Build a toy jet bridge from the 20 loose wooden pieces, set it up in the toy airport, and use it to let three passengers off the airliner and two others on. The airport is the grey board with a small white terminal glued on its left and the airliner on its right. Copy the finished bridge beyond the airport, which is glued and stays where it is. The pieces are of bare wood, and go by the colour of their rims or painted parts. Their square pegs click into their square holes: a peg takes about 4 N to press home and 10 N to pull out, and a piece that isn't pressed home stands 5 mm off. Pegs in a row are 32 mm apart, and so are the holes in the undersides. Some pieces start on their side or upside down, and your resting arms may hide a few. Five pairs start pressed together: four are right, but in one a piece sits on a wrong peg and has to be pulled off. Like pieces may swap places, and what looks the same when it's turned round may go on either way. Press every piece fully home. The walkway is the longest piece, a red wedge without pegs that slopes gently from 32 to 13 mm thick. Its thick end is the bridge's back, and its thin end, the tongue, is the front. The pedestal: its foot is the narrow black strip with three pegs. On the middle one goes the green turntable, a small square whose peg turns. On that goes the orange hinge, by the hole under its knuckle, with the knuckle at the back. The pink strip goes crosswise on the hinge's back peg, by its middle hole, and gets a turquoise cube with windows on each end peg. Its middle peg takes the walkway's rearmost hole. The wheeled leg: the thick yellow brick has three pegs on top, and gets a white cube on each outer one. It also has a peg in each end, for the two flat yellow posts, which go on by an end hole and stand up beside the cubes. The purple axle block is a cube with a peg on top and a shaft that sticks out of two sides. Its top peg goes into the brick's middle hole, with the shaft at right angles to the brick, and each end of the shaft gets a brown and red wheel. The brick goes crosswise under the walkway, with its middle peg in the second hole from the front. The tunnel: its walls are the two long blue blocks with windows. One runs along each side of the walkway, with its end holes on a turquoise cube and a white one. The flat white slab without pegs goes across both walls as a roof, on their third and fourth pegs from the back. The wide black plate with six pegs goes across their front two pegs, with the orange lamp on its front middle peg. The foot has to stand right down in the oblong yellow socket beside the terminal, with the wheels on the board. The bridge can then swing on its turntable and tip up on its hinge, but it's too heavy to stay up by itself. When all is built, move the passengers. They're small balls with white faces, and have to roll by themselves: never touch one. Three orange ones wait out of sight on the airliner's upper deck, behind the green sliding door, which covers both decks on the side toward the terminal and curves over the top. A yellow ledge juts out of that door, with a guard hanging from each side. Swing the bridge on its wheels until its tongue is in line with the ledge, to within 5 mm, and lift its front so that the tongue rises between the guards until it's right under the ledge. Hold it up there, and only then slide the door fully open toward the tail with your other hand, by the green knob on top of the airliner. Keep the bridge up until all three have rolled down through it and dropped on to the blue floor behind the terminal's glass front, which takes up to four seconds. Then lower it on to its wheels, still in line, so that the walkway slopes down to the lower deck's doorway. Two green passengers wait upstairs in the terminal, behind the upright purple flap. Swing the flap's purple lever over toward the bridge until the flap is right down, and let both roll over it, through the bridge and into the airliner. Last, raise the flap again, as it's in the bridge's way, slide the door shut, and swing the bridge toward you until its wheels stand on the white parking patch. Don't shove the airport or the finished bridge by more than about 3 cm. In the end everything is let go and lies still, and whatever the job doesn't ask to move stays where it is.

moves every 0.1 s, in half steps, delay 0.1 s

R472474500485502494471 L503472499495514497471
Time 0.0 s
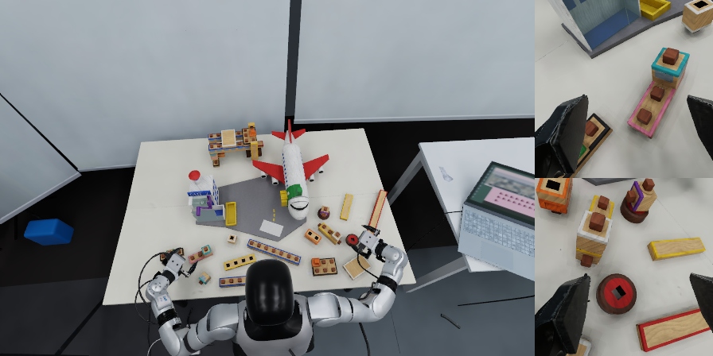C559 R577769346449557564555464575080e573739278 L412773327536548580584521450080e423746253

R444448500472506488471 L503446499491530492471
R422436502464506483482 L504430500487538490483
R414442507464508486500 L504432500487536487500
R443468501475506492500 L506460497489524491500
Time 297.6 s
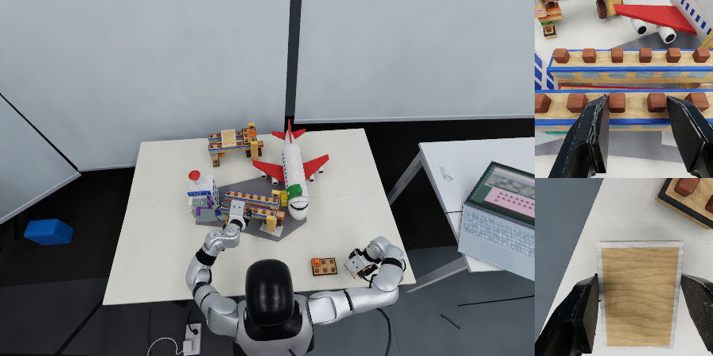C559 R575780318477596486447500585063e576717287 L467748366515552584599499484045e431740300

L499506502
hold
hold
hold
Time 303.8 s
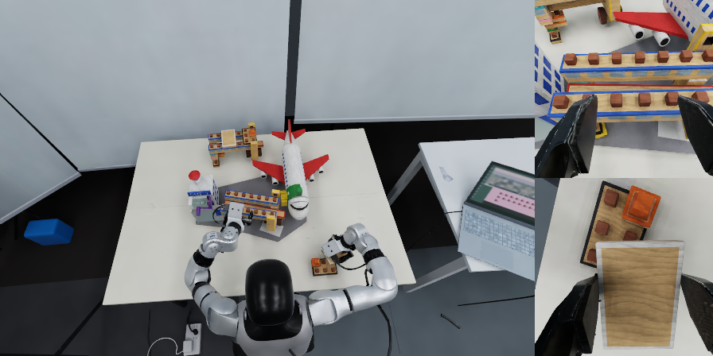C559 R551772329471595488459499591063e575715290 L466742362515551585598500483065e431739300

R439488513 L497508498
R430488512498504503490 L498506499
R410486514
R442492508
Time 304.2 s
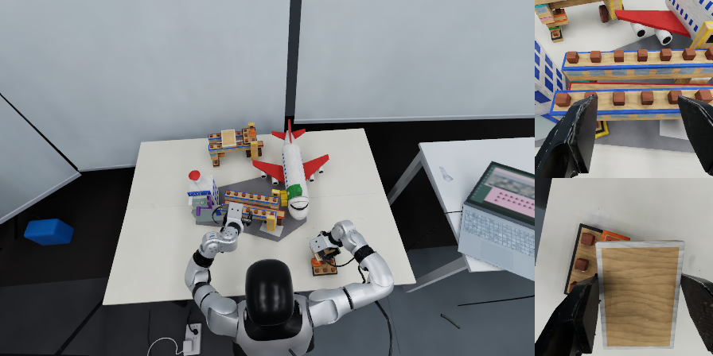C559 R539770331468594488462498592063e573718294 L466743362514551585599500483065e431739300

R445496502499502497490
R434498501499504497490 Le510510503
R413496502 Le511512504
R443498501
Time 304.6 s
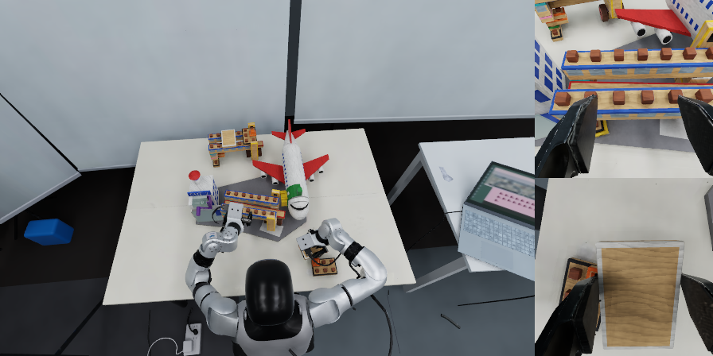C559 R527770332467594488464500593063e570721300 L466743361515552584599500483065e431740300

R445504498 L495498501
R436510495502502497490e467508541
R414512488504500498490e450514554
R445510491
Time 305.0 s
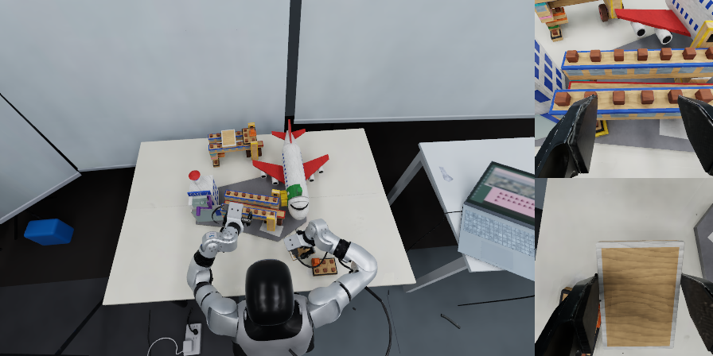C559 R516770331469594488465500594063e565724307 L466743361514552584599500483065e432740300

R451522480500500496490
R453522481504498493490
R443524478506496494490
R457520486509498493490
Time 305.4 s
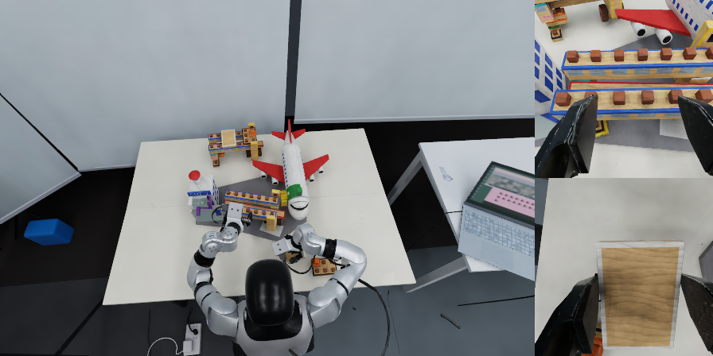C559 R508775327471595486466503594063e559727312 L466743361514552584599500483065e432741300

R467514492506498497490 Le508508502
R474512496508496498490 Le508508502
R478512498507496500490
R478512498506496501490
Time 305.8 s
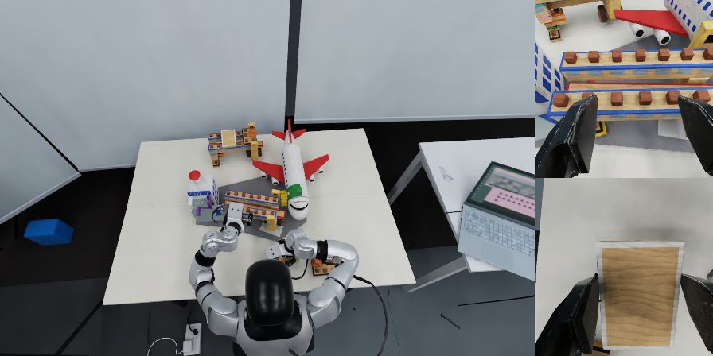C559 R503778325475596488467503594063e554730315 L466743362515551584599500483065e433741300

R479510499506496501490
R482510499
R484510500504496500490
R482510499
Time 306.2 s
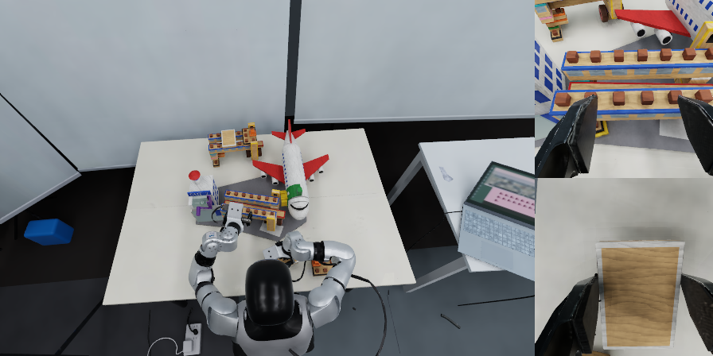C559 R502781324475596488466503594063e552732315 L466743361514552584599500483065e433741300

R483506501
R485502502505498503490
R489498503506498501490
R489496503505496503490
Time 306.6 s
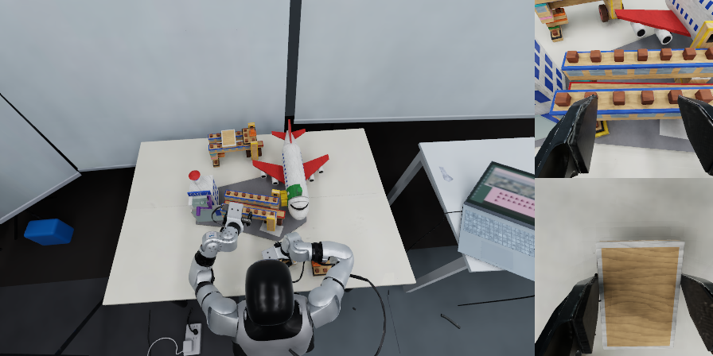C559 R501783324476596488467503594063e551733316 L466743361514552584599500483065e433741300

R487494502505494503490
R487492502505494503490
R492494502
R495496501
